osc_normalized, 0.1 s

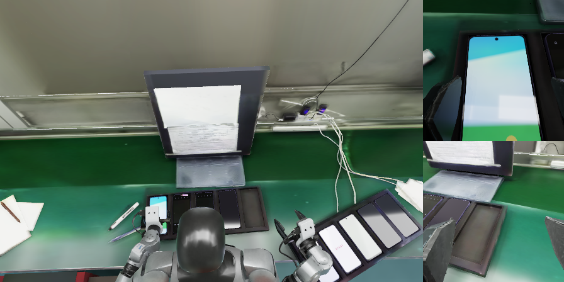R 168 -276 171, 88 39 -26, 39 -92 -7, 80. L 233 212 50, 83 5 -56, 5 -100 -1, 79. Camera -113 -19 1086, 56 1 -83, -1 -100 -2

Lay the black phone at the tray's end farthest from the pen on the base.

[0.000, 0.000, 0.000, 0.000, 0.000, 0.000, -1.00, 0.022, 0.021, 0.027, 0.001, -0.029, -0.003, -1.00]
